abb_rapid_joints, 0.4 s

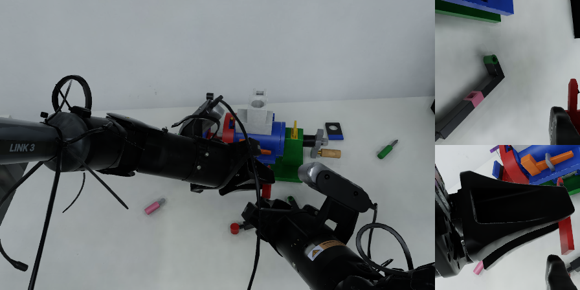R joints 65 98 -31 61 -44 16, 276 -32 114, 82 31 -48, -7 -78 -62, 23. L joints -26 108 -59 -89 39 50, 328 -24 122, 21 -78 -59, -18 -62 76, 15. Camera -12 20 547, 69 4 -72, 0 -100 -5
T_ROB_R: MoveAbsJ [65.4,98.1,-31.4,60.7,-44.4,15.6], vmax, fine, tool0;
T_ROB_R: g_MoveTo 23.1;
T_ROB_L: MoveAbsJ [-25.8,108.4,-59.1,-88.7,38.8,49.7], vmax, fine, tool0;
T_ROB_L: g_MoveTo 14.8;

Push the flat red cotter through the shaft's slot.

T_ROB_R: MoveAbsJ [63.4,100.0,-33.3,58.2,-43.9,17.6], vmax, fine, tool0;
T_ROB_R: g_MoveTo 23.8;
T_ROB_L: g_MoveTo 0.0;
